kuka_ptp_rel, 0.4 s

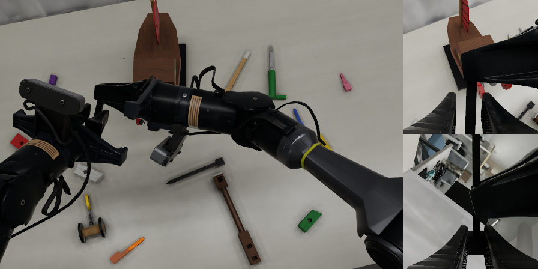R joints 36 110 -77 -61 -39 -72, 373 121 293, 35 93 -10, -49 27 83, 14. L joints -20 74 -61 -13 33 16, 345 145 281, 66 -36 -65, -48 -88 0, 23. Camera 76 18 904, 33 -4 -94, -13 -99 0

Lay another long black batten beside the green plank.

R: PTP_REL {A1 0.00, A2 0.03, A3 -0.04, A4 0.00, A5 0.05, A6 0.01}
R: GRIP(0.0)
L: PTP_REL {A1 -0.07, A2 0.03, A3 0.01, A4 -0.31, A5 -0.01, A6 0.18}
L: GRIP(0.0)
